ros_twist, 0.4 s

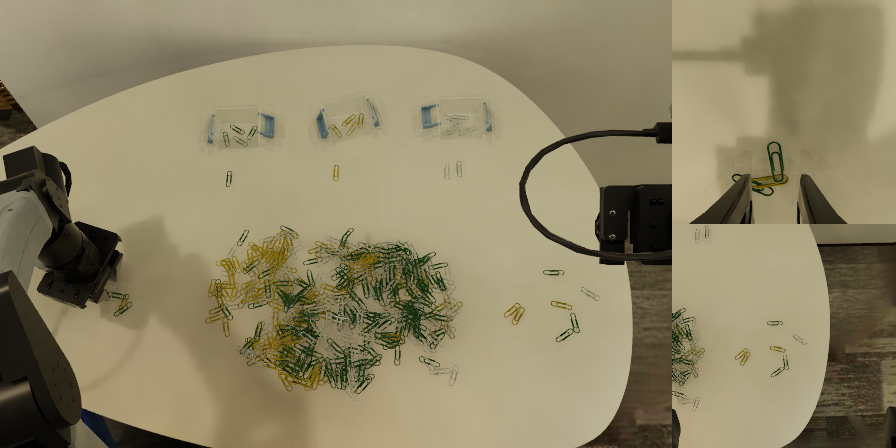R 273 -281 293, 43 -1 -90, -1 -100 0, 98. L 308 353 36, 1 -1 -100, 95 -32 1, 25. Camera 3 -5 853, 44 4 -90, 2 -100 -4

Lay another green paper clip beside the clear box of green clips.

right_twist: {linear: {x: 0.000, y: 0.000, z: 0.000}, angular: {x: 0.00, y: 0.00, z: 0.00}}
right_gripper: {position: 0.098}
left_twist: {linear: {x: -0.001, y: -0.001, z: -0.024}, angular: {x: 0.00, y: -0.01, z: 0.06}}
left_gripper: {position: 0.025}
